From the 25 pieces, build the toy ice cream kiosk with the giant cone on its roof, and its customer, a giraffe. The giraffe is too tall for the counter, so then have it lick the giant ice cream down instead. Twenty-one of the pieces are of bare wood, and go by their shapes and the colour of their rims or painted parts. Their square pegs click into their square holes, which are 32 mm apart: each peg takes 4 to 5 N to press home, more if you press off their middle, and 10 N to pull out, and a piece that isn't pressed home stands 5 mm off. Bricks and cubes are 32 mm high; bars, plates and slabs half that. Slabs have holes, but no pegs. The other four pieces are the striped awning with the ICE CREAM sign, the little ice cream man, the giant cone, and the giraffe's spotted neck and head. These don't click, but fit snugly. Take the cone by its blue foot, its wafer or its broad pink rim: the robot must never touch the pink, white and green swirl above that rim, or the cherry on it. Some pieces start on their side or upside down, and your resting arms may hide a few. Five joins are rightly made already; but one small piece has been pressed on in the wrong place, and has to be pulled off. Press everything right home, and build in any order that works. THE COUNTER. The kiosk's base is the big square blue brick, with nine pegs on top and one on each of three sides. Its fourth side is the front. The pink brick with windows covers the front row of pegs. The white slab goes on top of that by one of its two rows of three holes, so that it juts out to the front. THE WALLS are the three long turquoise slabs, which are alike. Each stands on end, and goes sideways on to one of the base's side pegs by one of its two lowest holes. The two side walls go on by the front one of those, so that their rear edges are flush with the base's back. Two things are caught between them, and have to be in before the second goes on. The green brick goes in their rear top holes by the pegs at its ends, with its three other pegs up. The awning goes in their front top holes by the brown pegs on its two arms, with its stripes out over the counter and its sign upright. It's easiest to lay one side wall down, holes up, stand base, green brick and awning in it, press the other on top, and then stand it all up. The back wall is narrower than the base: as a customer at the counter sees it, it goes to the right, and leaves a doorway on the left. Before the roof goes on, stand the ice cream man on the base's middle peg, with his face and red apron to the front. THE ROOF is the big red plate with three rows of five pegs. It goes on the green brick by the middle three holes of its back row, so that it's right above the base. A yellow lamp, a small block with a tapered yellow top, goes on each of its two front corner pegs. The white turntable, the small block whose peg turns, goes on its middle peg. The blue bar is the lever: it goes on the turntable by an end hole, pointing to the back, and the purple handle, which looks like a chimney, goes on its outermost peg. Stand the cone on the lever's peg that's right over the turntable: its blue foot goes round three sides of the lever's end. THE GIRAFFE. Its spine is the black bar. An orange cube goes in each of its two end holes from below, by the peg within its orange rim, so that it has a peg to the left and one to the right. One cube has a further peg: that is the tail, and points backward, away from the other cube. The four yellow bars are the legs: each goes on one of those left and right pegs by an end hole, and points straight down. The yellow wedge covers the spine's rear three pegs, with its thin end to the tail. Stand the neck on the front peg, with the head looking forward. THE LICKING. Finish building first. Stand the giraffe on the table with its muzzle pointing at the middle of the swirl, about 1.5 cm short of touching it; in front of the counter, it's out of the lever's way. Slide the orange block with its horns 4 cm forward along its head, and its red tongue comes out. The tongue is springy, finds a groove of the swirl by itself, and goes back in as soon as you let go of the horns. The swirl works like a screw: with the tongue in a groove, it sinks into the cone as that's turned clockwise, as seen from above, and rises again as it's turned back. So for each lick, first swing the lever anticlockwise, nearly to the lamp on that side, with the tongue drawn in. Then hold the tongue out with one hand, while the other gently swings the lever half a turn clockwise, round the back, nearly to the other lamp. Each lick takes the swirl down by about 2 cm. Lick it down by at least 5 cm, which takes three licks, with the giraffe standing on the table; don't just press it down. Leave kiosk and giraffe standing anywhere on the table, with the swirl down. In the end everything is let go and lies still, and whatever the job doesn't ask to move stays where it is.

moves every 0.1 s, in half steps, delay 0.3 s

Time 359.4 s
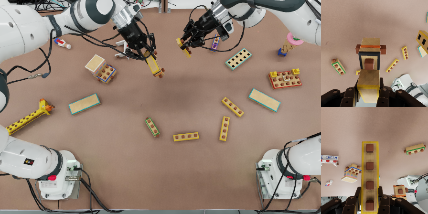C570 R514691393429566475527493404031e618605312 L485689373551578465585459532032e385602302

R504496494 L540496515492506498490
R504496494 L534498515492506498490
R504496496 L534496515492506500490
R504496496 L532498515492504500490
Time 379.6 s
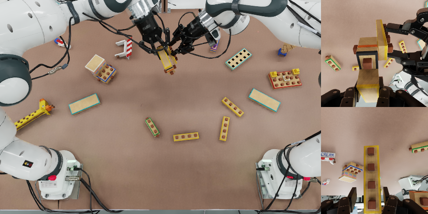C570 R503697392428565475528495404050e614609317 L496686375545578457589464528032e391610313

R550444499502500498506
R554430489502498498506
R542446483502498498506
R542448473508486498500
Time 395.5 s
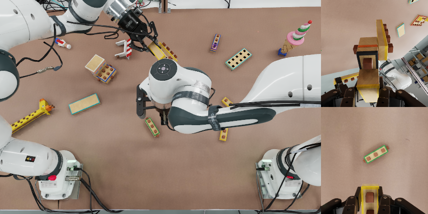C570 R497706318502600496494504600031e606600291 L489679377570552451571451551032e383607312

R502418512488498500490 L490486484
R500406516486500500490 L490486484
R502424512488498500490 L490488486
R502422514486498502490 L490488486
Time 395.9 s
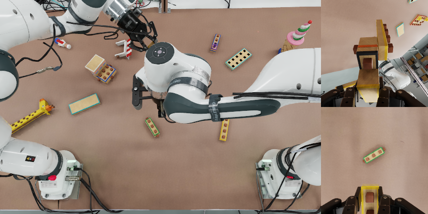C570 R495695321502600495496506600031e607600292 L489678377571551451571451551032e383607312

R504422516484498502490 L490488486
R504412520484500502490 L492488486
R502430516486498502490 L492488486
R504430516482498504490 L492490486
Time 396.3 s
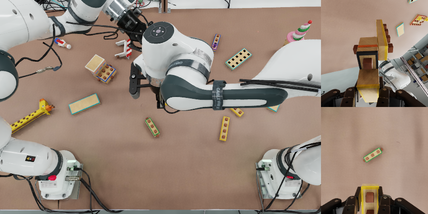C570 R495683325502600492498508600031e607600292 L489678377571551451571451551032e383607312

R508428518480498504490 L494490488
R510420524476500504490 L494492490
R506436518480498504490 L494492492
R510436522478498508490 L496494492
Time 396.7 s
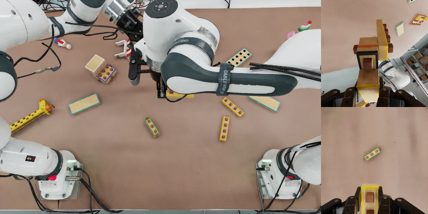C570 R496672329501599488501512599031e607601294 L488678376571551451570451552032e383606311

R514434526474498510490 L496494492
R523426532472498512490 L496494492
R518440526476498512490 L496492492
R521446534474498518490 L496492492
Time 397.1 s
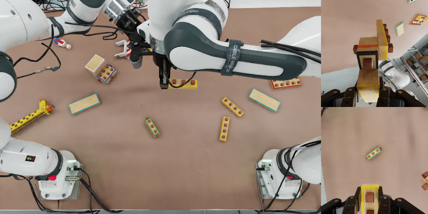C570 R498663334499598482504518598031e607601296 L488678376571551451570451552032e383606311

R525452540468498521490 L496494492
R527458540468498521490 L496496494
R529470554468496529490 L498498496
R527482560465496537490
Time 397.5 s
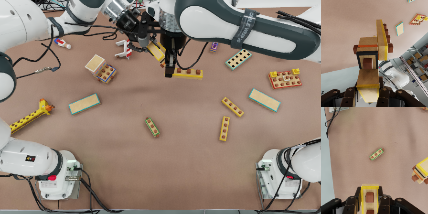C570 R501654340492596472505528596031e609602299 L488677375572550452570451552032e382606310

R523502564467494545490
R525520566469494550490
R521536564475496554490
R517544558479496556490
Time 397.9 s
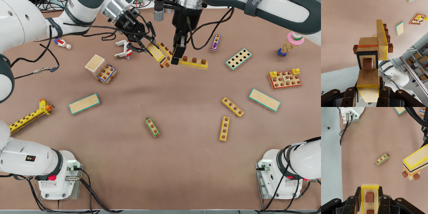C570 R506651350478588458500543590031e613602303 L488677375572550452570451552032e382605309

R513546552485496558490
R513544550489496558490
R509542550495496558490
R505536550497496556490
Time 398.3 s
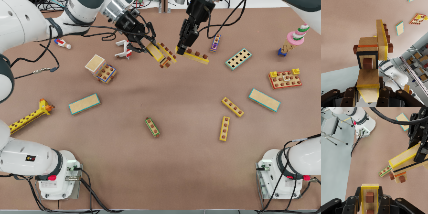C570 R510657362457574448487552584031e617602307 L488677375572550452570451552032e382605309

R499522536499498544490
R495518532501498540490
R490512528503498538490
R490506520503498532490
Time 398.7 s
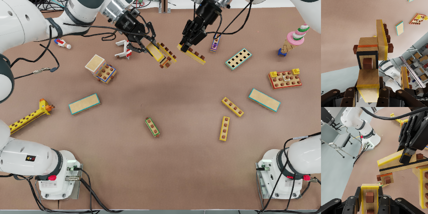C570 R513665370442560445473550583031e620603310 L488677375572550452570451552032e382605309

R492506518503500532490
R492504518503500532490
R494500514504500526490
R494502512504500520490
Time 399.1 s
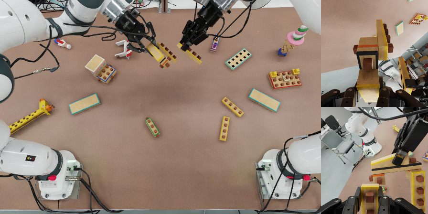C570 R512668373435552445465545583031e621605313 L488677375572550452570451552032e382605309

R492500512502502516490
R490502512502502514490
R488502508502502512490
R486502506502502512490
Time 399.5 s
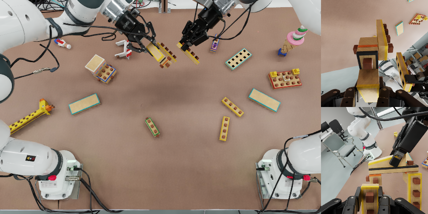C570 R512670375432548445462541583031e621606315 L488677375572550452570451552032e382605309

R484498502502502512490
R484496498502500510490
R484494498500500510490
R484492498502500510490
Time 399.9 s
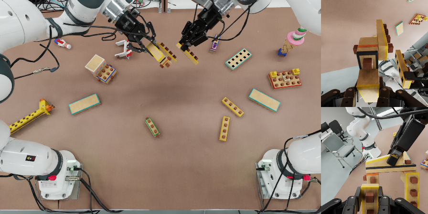C570 R512672376432548445462541583031e621606316 L488677375572550452570451552032e382605309

R486492500502502510490
R486492500502502510490
R488490500502502510490
R488490500500502510490
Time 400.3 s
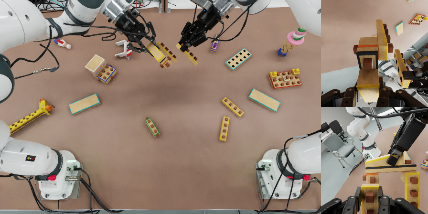C570 R511672375432548445462541583031e621606316 L488677375572550452570451552032e382605309

R488490500500500510490
R488490500502500510490
R488490500502500510490
R488490500502500510490
R488490500500502510490
R488490500500502510490
R490492500500502508490
R492494500502500508490
R492494500502500506490
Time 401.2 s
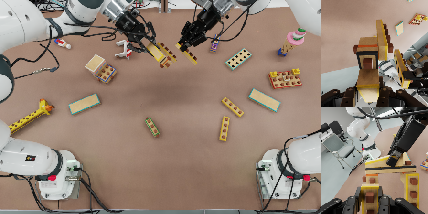C570 R511671375431547445461540583031e621606316 L488677375572550452570451552032e382605309

R486500496502500508490
R480504494504498510490
R474508490504498510490
R470510486502500508490
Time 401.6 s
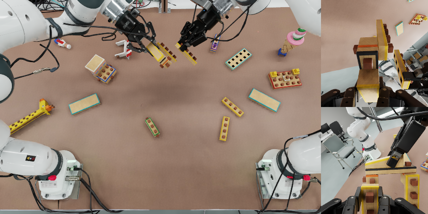C570 R511671375431547445461540583031e621606316 L488677375572550452570451552032e382605309

R470508486502500506490
R474506486500502506490
R478502490500502506490
R482502492500502506490
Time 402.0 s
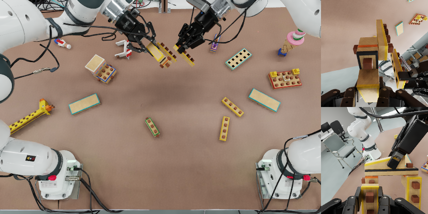C570 R508674373431547445459538583031e621607316 L488677375572550452570451552032e382605309

R482502492502502506490
R484500494502502506490
R484500494500502506490
R486498494500500506490
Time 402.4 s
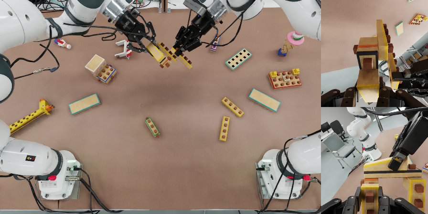C570 R506675372431547445460538583031e620607316 L488677375572550452570451552032e382605309

R488498496500500506490
R488498498500502506490
R490496500500502506490
R490496500500502506490
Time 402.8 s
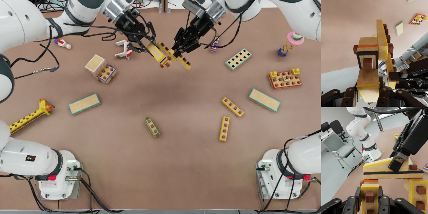C570 R505675371431547445459538583031e619607316 L488677375572550452570451552032e382605309

R492496500500502506490
R492496500500502506490
R492496500500502506490
R492494500502502506490
R492494500502502506490
R494496498
R494496498
R496496498
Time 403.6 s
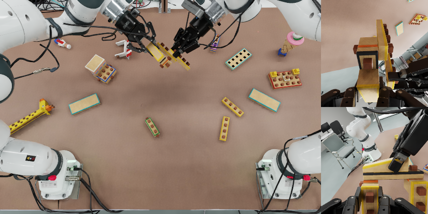C570 R504675371430546445459538583031e619607316 L488677375572550452570451552032e382605309

R496496498
R494498496
R492498494500500504490
R492498494
R492498496
R492498498
R492498498
R492500498
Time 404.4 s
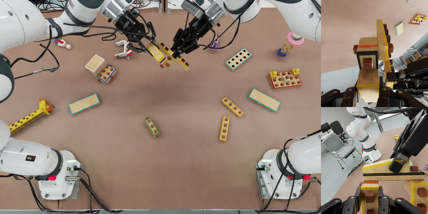C570 R504676370430546445459538583031e619607316 L488677375572550452570450552032e382605309

R492500498
R492500498
R492498498
R492498498
R494498498
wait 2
R500500500
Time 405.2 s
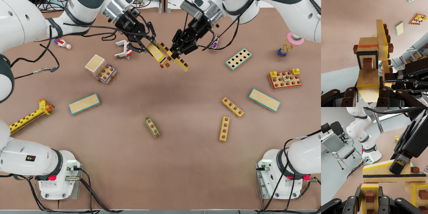C570 R502676370430545445459537583031e619607316 L488677375572550452570451552032e382605309

hold
hold
R500502500
R498502498
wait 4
R498502498
R496502496
R496502496
R494504496
R492504494
R490506492 L502498500
R488506490 L502496502
R486508488 L504494504
R484508486 L508492506
R482508486 L510490508
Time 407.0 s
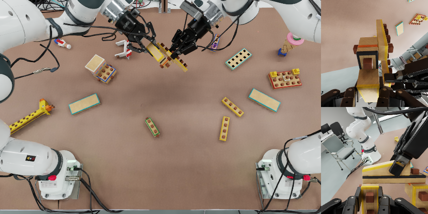C570 R502676370429545445459537583031e619607316 L488677375572550452570451552032e382605309

R482510484 L512488508
R482508484 L514488508
R482508484 L514488510
R484506484 L514486510
